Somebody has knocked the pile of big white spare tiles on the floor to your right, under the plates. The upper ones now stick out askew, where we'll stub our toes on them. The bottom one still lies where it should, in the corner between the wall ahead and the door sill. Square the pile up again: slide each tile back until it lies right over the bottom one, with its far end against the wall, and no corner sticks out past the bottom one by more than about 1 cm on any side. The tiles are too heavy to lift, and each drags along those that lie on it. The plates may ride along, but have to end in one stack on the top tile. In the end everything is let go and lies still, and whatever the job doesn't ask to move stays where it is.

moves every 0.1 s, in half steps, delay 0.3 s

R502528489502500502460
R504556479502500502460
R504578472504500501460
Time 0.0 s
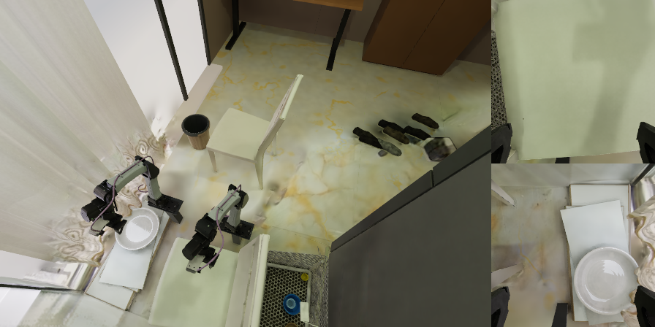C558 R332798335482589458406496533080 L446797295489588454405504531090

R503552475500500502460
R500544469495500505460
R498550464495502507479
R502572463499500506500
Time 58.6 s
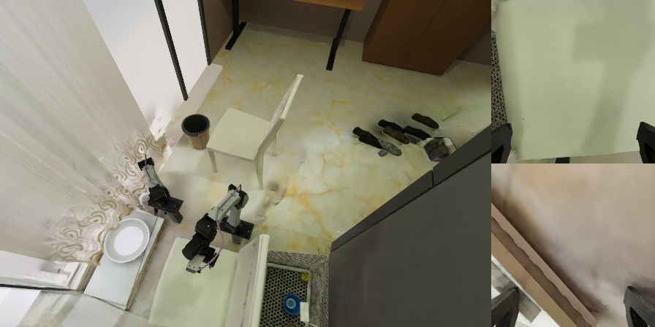C558 R331951408465581453577553535072 L446797295489588454405504531090

R493500504
R493500504
R493500506
R493500506
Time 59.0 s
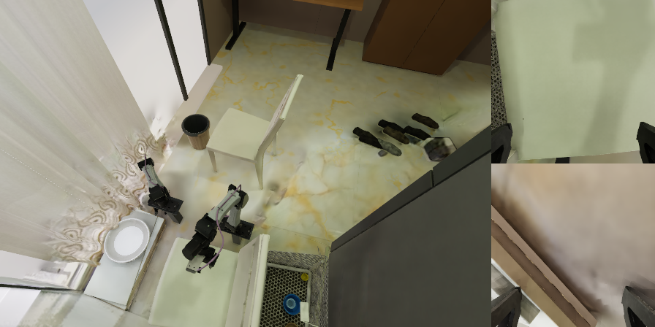C558 R331951408465581453579552532072 L446797295489588454405504531090

R497508503505490505500
R496516501510484510500
R498520498513476514500
R500522498518470517500
R502522498518464519500
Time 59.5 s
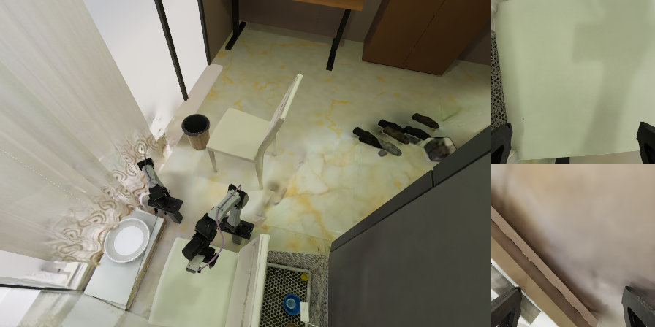C558 R330951408466581452579552532072 L446797295489588454405504531090

R503522495519460521500
R500500500500500500500
hold
R491500506
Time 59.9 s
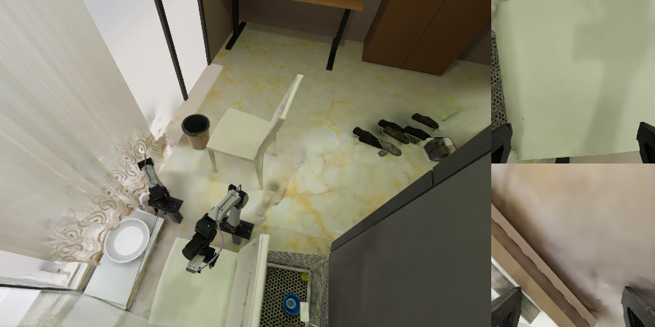C558 R331951408466581452578553534071 L446797295489588454405504531090

R493500506
R493500506
R493500506
R495500505
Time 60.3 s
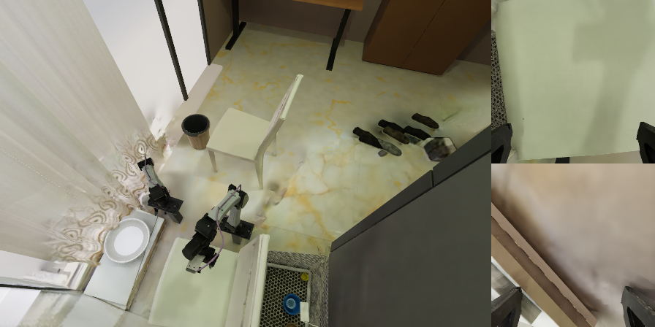C558 R330951408466581451578553533071 L446797295489588454405504531090

R495500505503496503500
R495502505505494503500
R495504505505492505500
R495506505507490505500
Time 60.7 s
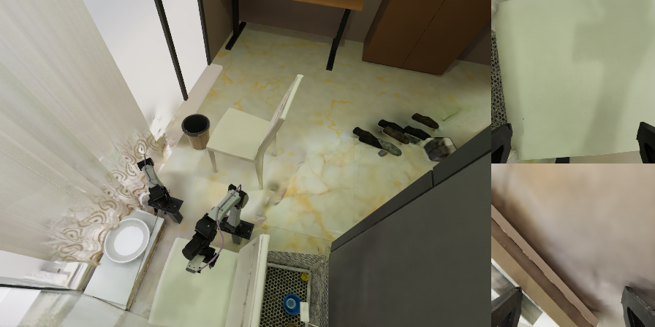C558 R330951408466580451579553532071 L446797295489588454405504531090

R497510503510484508500
R498514502512480510500
R500520500515472513500
R502524498520466516500
R503524497520460518500
R503524497521458520500
R500500500500500500500
R500500500500500500500
R491500506
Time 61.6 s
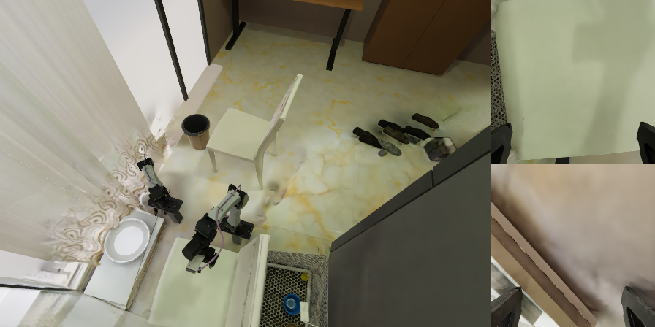C558 R330951408467580450578553534071 L446797295489588454405504531090

R493500506
R493500506
R493500506
R493500506
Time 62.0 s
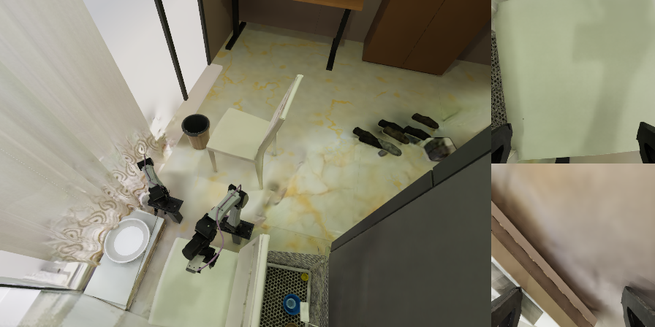C558 R330951408467580450578553534071 L446797295489588454405504531090

R496492509
R497482515
R497446523508498488500
R497412533515500472500
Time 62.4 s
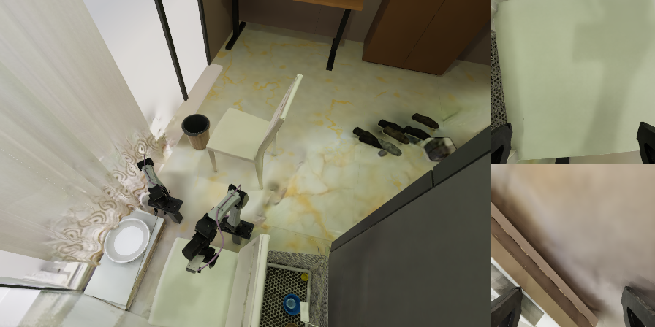C558 R330951408467580450578553534071 L446797295489588454405504531090

R496388540520500459460
R496390548525504454460
R503394540526508451460
R515390523526510449467
R519382502533508456477
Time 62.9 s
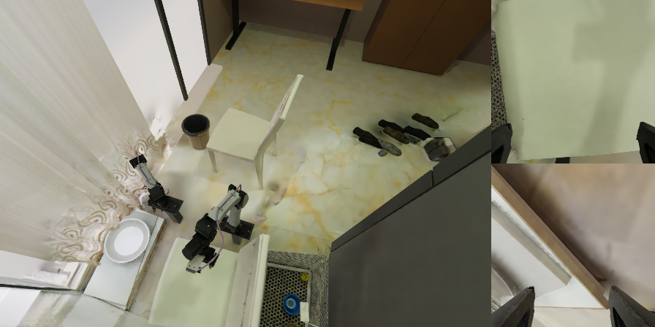C558 R328935412480587456582540541032 L446797295489588454405504531090

R519374492541506464500
R515376484547504471500
R510382490552504476500
R507430492549498481500
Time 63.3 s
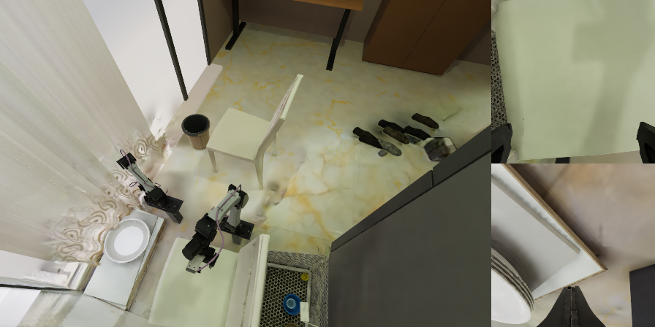C558 R326916413496596471586518548000 L446797295489588454405504531090

R512470491543492483500
R519522492537484484500
R517550492536478486500
R505566495535472492500
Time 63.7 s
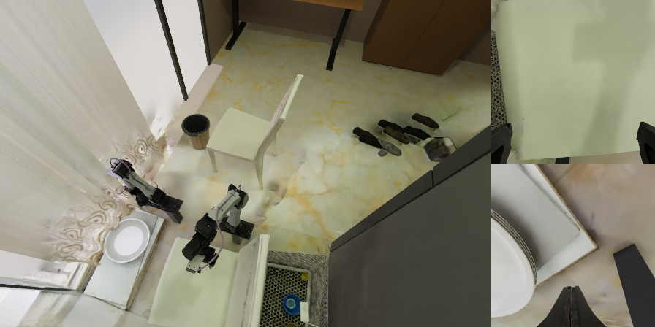C558 R324902407503600493581502558000 L446797295489588454405504531090

R483570498535468501500
R460574506531464512500
R453578510530462514500
R460552515521476514500
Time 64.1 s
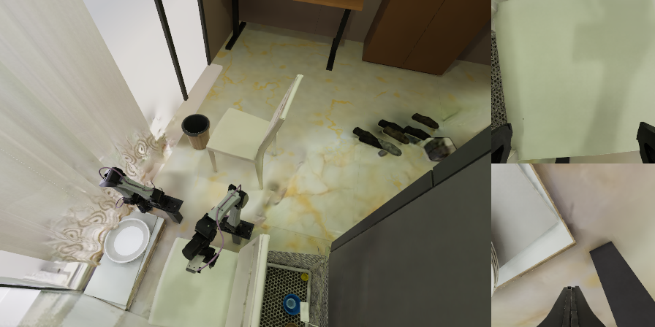C558 R331911402516598507567484572000 L446797295489588454405504531090

R466550522517474513500
R467558526515470511500
R473564526514468509500
R477562527514468515500
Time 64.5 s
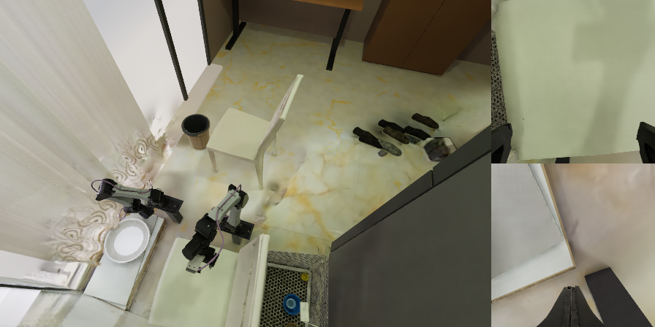C558 R328923401512598517554479581000 L446797295489588454405504531090

R471550527511470524500
R465544526510474528500
R458536523511480530500
R451518521510486528500
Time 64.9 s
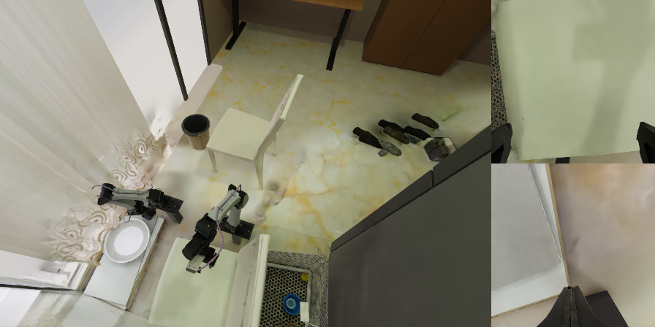C558 R330936404507597522540477589000 L446797295489588454405504531090

R453504518509492523500
R461494517508498519500
R470494515507500513500
R479494515508502510500
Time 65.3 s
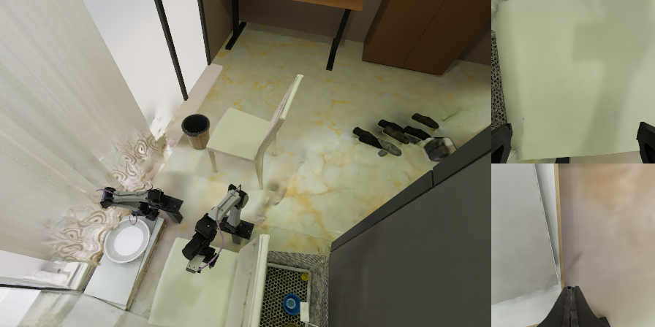C558 R328940405499597523535479591000 L446797295489588454405504531090

R483494516508502507500
R486494513505502505500
R492494510
R493496504
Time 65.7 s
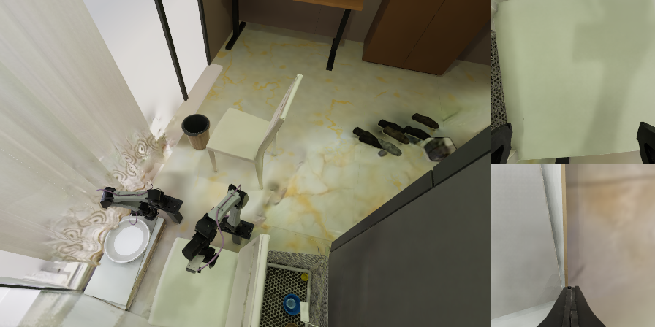C558 R325940405495597524535479591000 L446797295489588454405504531090

R494496499
R496496499
R496496499
R496498499
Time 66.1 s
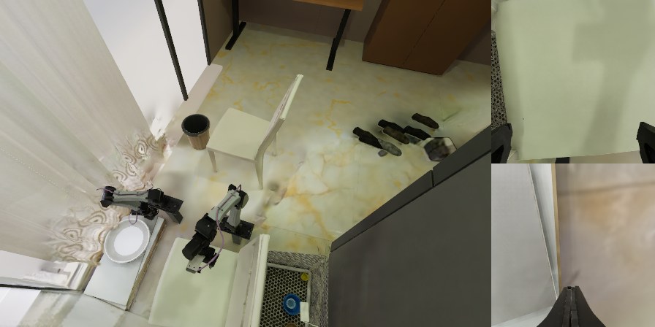C558 R325939407494596526536478591000 L446797295489588454405504531090

hold
hold
hold
hold
R504508499500498500500
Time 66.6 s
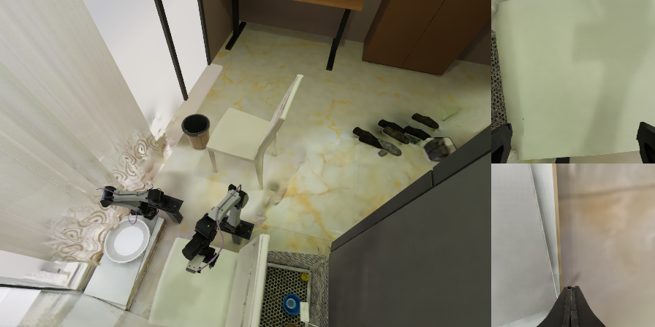C558 R324939407493596526536478591000 L446797295489588454405504531089

R506516499498496500500
R506524499
R508532498498494498500
R511534496496494499500
R511534496496492499500
R509528492496494499500
R506524489
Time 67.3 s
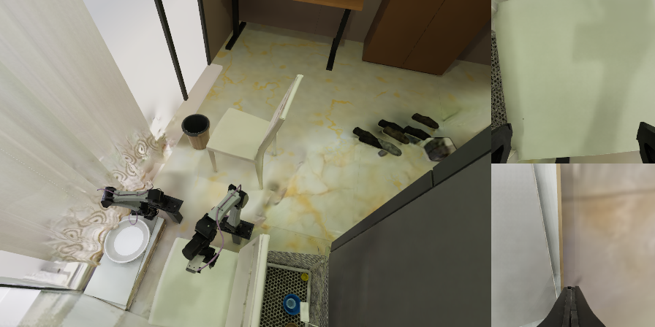C558 R324942407492596526534478591000 L446797295489588454405504531090

R501518487
R503516487494498499500
R508516480489498498500
R511516475487498499500
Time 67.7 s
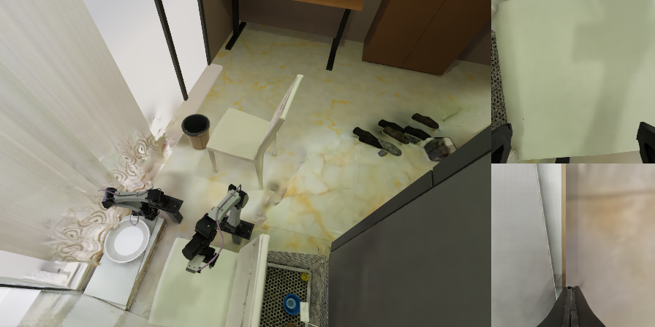C558 R323944407491596525532479592000 L446797295489588454405504531090

R511516467483498498500
R512518461479496496500
R512518450472496496500
R512520440467494497500
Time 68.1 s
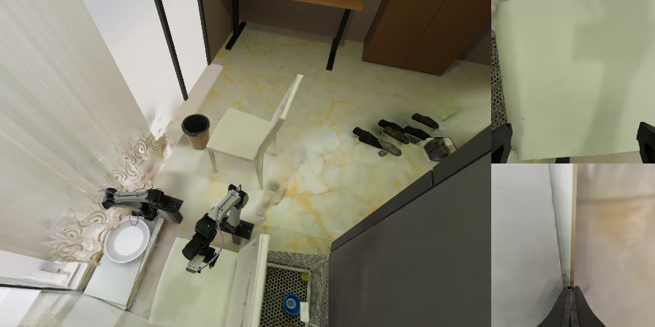C558 R322944406490597524531480593000 L446797295489588454405504531090

R513520430460494496500
R513522419454492496500
R514522411452492496500
R512520405448490497500
R513520399444490496500
R513520391442490496500
R516520386440490495500
R517518382435492493500
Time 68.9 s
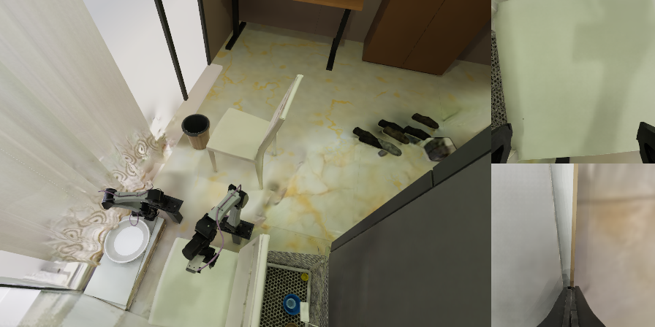C558 R322944406490596524531480593000 L446797295489588454405504531089

R519518379432494488500
R521518377428498487500
R521516371425498483500
R524516366422500480500
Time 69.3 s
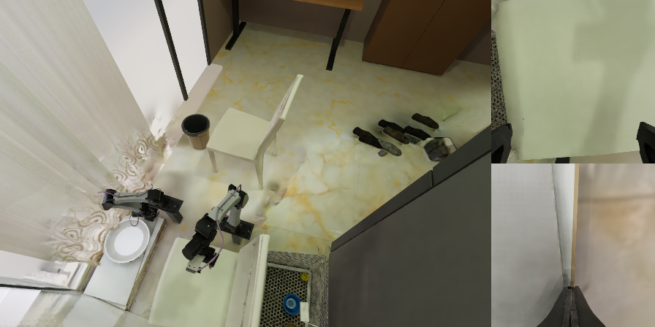C558 R323944405490596525531479593000 L446797295489588454405504531089

R526514364420500478500
R527512359417502477500
R527512357416502479500
R526512353414504480500
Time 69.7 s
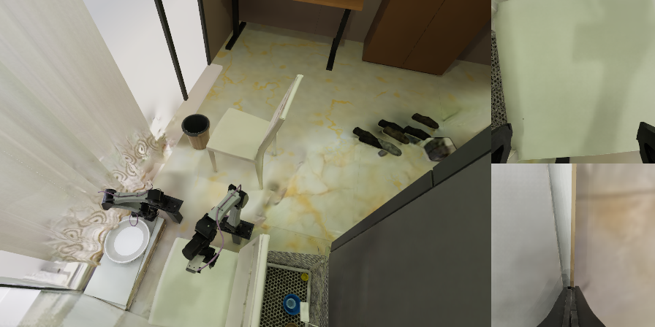C558 R324944405494597525533478592000 L446797295489588454405504531090

R525510349412504480500
R519510353413504484500
R515508352413504486500
R508508349413506486500
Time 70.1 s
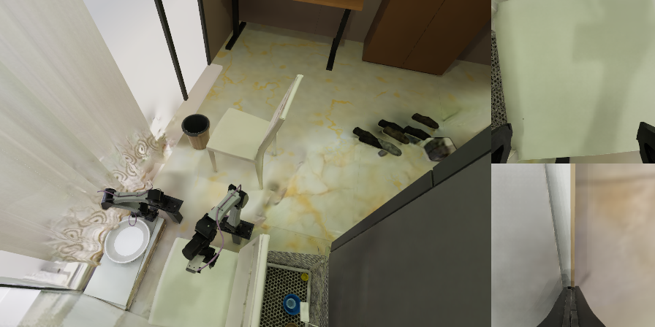C558 R326944404501597523534478592000 L446797295489588454405504531090

R504506348412508488500
R499506351414506490500
R497504353416508491500
R496504358419508493500
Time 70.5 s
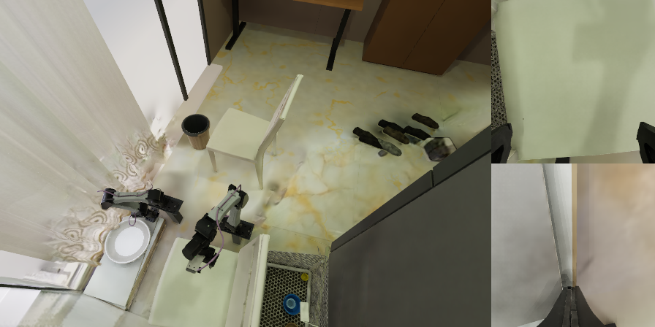C558 R329945402507598519535479591000 L446797295489588454405504531090

R499506382431510494500
R501506400441510494500
R500508414450508496500
R496508417451508498500
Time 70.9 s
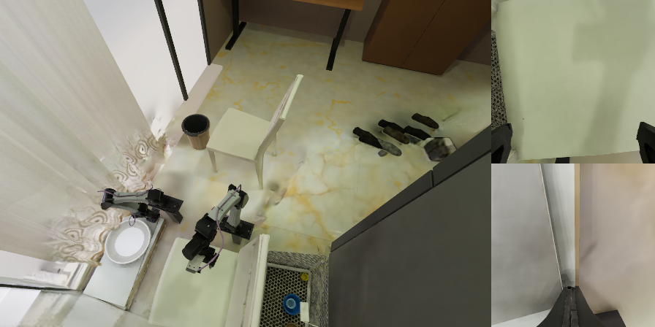C558 R333945401514598516536480591000 L446797295489588454405504531090

R499508427457506499500
R500508434463506498500
R504508442465506497500
R507508447469506497500
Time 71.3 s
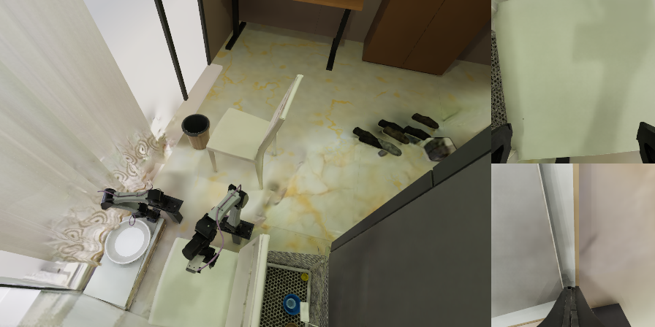C558 R334945400516598515536481591000 L446797295489588454405504531089

R508508451471506496500
R511508457474506495500
R514508462476506495500
R515508466478504494500
R515508466478504494500
R515508466478504494500
R515508466478504494500
R515508466480504494500
R513508466480504494500
R513508466480504494500
R511508467481504496500
R509508467481504496500
R507506468481504498500
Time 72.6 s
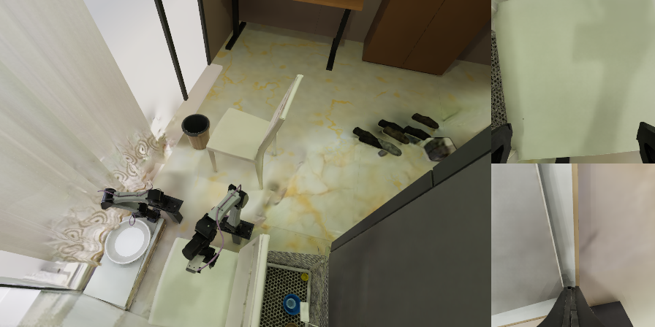C558 R335945400517598514537481591000 L446797295489588454405504531089

R502506471484502499500
R500506471484502499500
R496504472484500501500
hold
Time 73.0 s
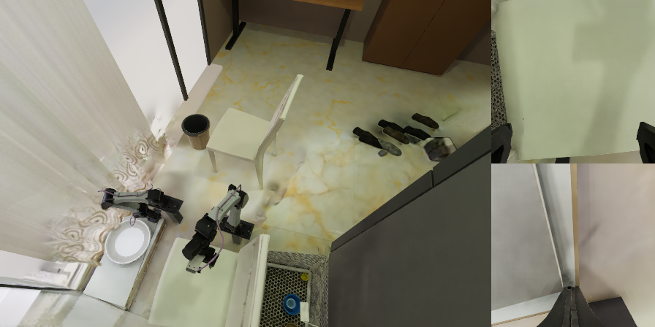C558 R336945397519598508538485591000 L446797295489588454405504531089

R501498522513500501500
R502498528515500501500
R504498526515500501500
R503498524514498499500
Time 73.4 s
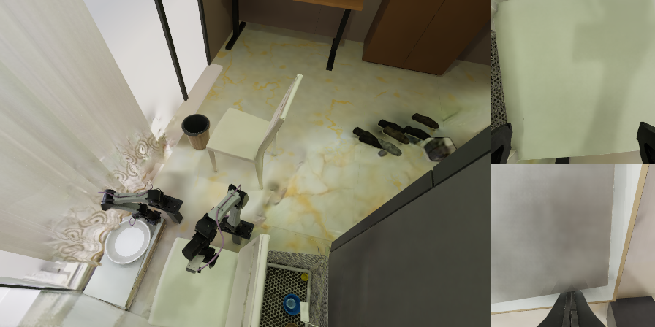C558 R335946392519598498538494592000 L446797295489588454405504531089

R503498522512498499500
R503498516510498500500
R502498510506500499500
R501500504
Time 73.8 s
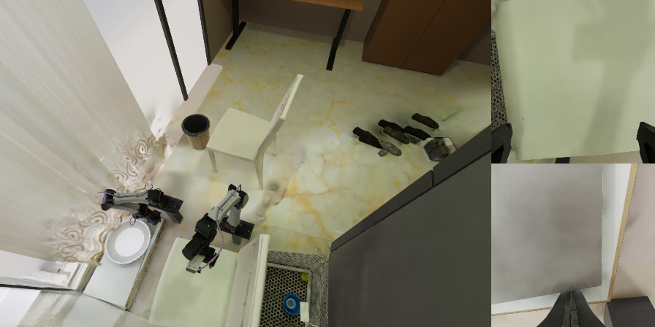C558 R336946394518598502538491592000 L446797295489588454405504531089

hold
hold
hold
R506498517501494506500
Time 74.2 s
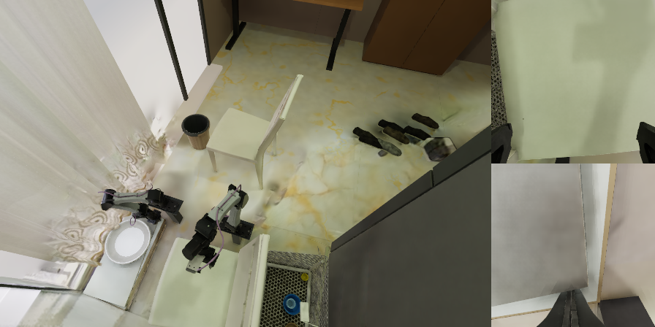C558 R336946395518598505538489592000 L446797295489588454405504531089

R512496536501490512500
R500496547503484522500
R487498546506478527500
R453500529508472535500
R428502518507470541500
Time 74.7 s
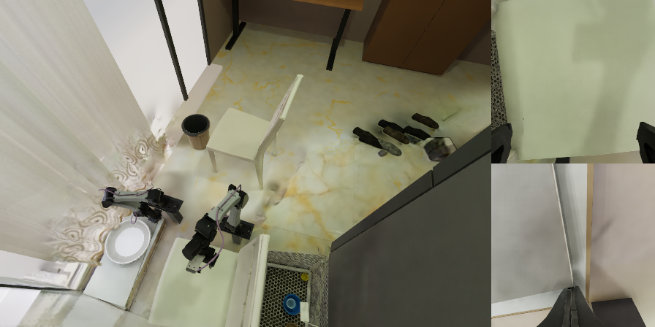C558 R338945400515599505539489592000 L446797295489588454405504531089

R426502508505476534500
R437504501503484524500
R458504486495488513500
R469504472486490511500
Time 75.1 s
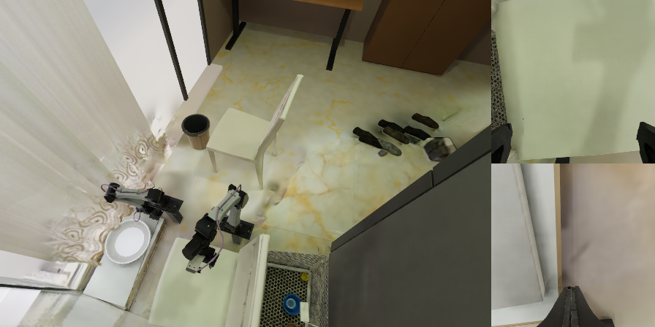C558 R332945404499599510530491595000 L446797295489588454405504531089

R477502460479492509500
R482500453475492507500
R483500448473492506500
R484500446473492506500
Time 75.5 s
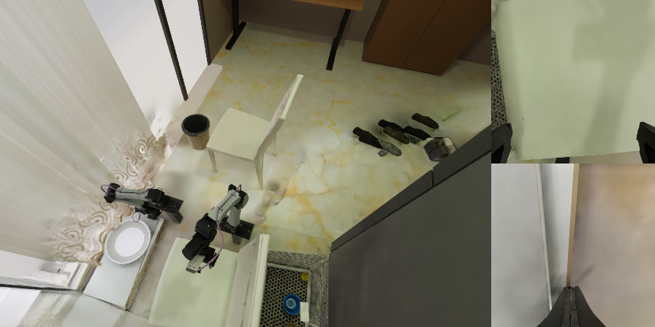C558 R328946403495600509527493596000 L446797295489588454405504531089

R484498436467492507500
R484498426460490506500
R484496417457490507500
R483496412452488506500
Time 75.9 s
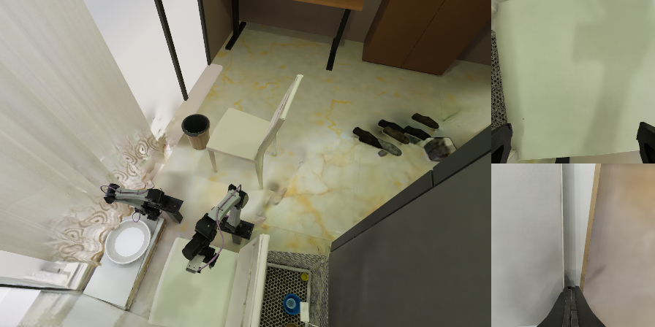C558 R328946402495600507526495596000 L446797295489588454405504531089

R484494405448486507500
R484492399442486506500
R485492393440486507500
R486490386436486506500
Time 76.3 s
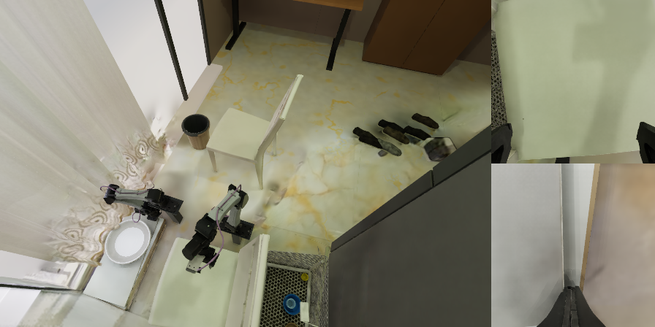C558 R328946402495600507527494596000 L446797295489588454405504531089

R490490386434486506500
R491488383433486504500
R495488380431488505500
R496486378429488503500
R500486375427488501500
R501484373425490502500
R505484370424490500500
R506482368422490500500
R510482365420492499500
R511480363418492499500
R513480362418492497500
R515480360416492498500
R513480360416492498500
R514478358416492498500
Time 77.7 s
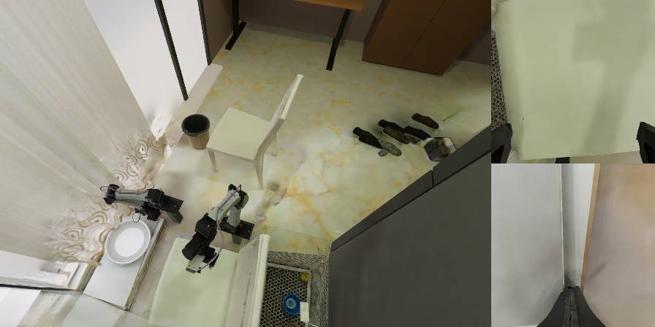C558 R329946401496600506528496596000 L446797295489588454405504531089

R516482374423494496500
R519486389432496496500
R519490410444496496500
R520494424454498496500
R521496436462498494500
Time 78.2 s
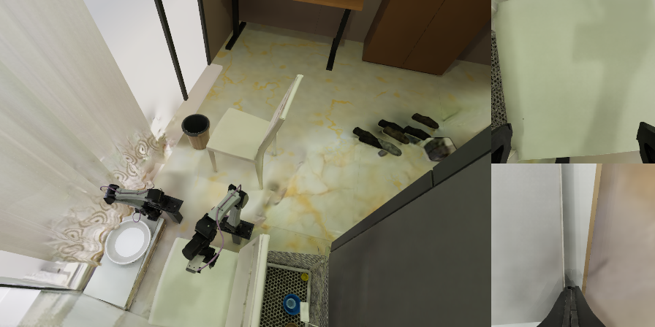C558 R330946401497600505528496596000 L446797295489588454405504531089

R521496436462498494500
R521498446468498495500
R523498454472498494500
R524498460476500493500
R523498466478500494500
R525500472482500494500
R524500478486500493500
R523500485490500494500
R521500485490500494500
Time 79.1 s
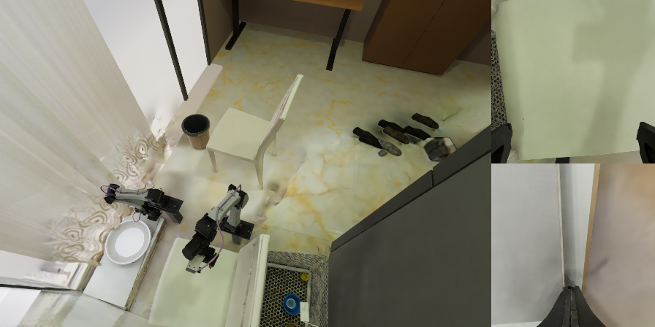C558 R330946401497600504530498595000 L446797295489588454405504531089

R519500486490500494500
R519500486490498494500
R517500486491498496500
R515500486493498495500
R515500486493498497500
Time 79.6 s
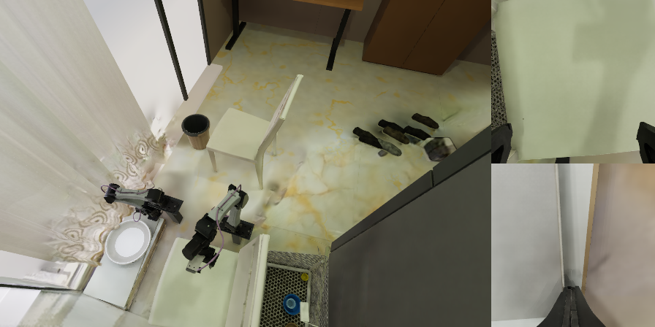C558 R331946401498600503530498595000 L446797295489588454405504531089

R514498487493498497500
R510498490493500497500
R502498491
R496500493
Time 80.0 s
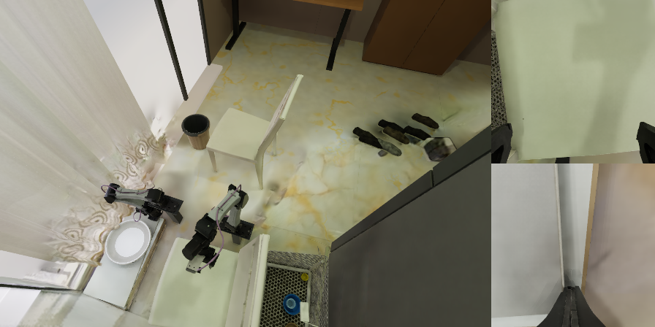C558 R333946400500600502530499595000 L446797295489588454405504531089

R497500495
R497500495
R497500495
R497500495
R497500495
R497500495
R499500494
R499500494
R497500495
R474472504509506492514
R452444512519512484513
R445406518526516486510
R443384520530518496500
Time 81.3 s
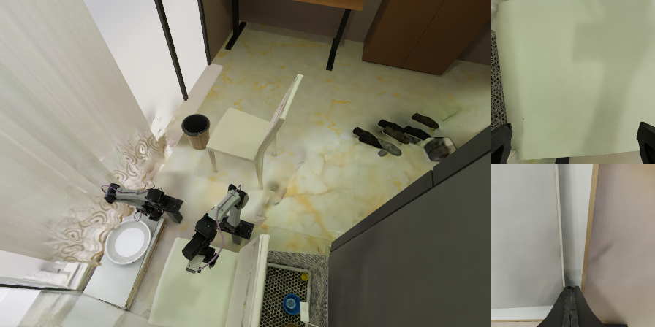C558 R334945400502600501530498595002 L446797295489588454405504531089

R493374544533522493500
R537374559532524489500
R545386576516524488500
R532400589499522494500
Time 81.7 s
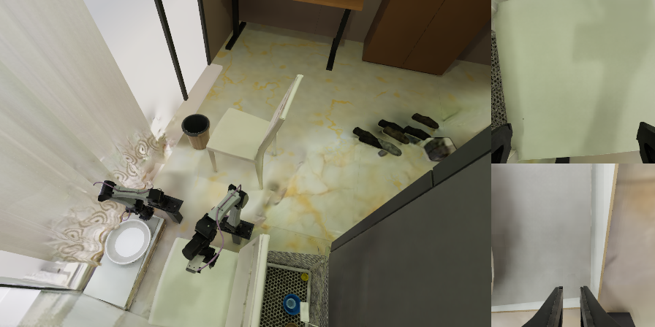C558 R321928397501600503535497593012 L446797295489588454405504531089

R519442588484516499500
R522478573476502501500
R531526549468490503500
R528556535465484508500
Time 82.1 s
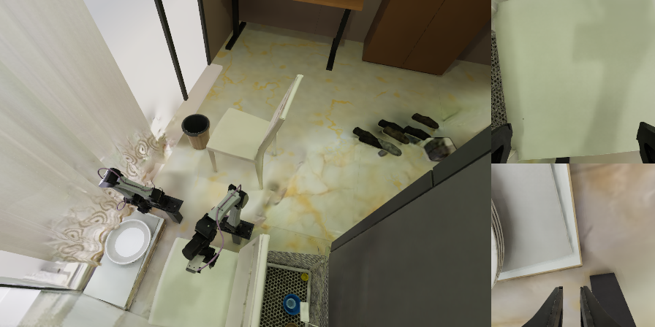C558 R324911407502600497553502585012 L446797295489588454405504531089

R520578526466482511500
R511584524467482517500
R499586516476482523500
R499586504485486526500
